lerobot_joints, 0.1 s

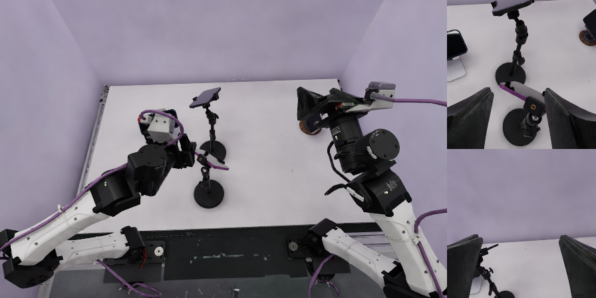R joints 31 44 70 -11 21 11, 245 -224 495, 96 14 26, 22 -93 -29, 87. L joints -61 51 63 -29 -40 -23, 221 110 335, 92 -32 -24, -28 -94 18, 56. Camera -185 7 963, 52 -1 -85, -3 -100 -1
{"right_j1.pos": 31.1, "right_j2.pos": 43.5, "right_j3.pos": 70.0, "right_j4.pos": -10.6, "right_j5.pos": 21.4, "right_j6.pos": 11.4, "right_grip.pos": 100, "left_j1.pos": -60.7, "left_j2.pos": 51.4, "left_j3.pos": 62.9, "left_j4.pos": -29.3, "left_j5.pos": -39.9, "left_j6.pos": -22.7, "left_grip.pos": 65}

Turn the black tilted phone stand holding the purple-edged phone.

{"right_j1.pos": 31.1, "right_j2.pos": 43.5, "right_j3.pos": 70.0, "right_j4.pos": -10.6, "right_j5.pos": 21.4, "right_j6.pos": 11.4, "right_grip.pos": 100, "left_j1.pos": -67.9, "left_j2.pos": 49.3, "left_j3.pos": 57.1, "left_j4.pos": -27.5, "left_j5.pos": -48.3, "left_j6.pos": -26.7, "left_grip.pos": 64}
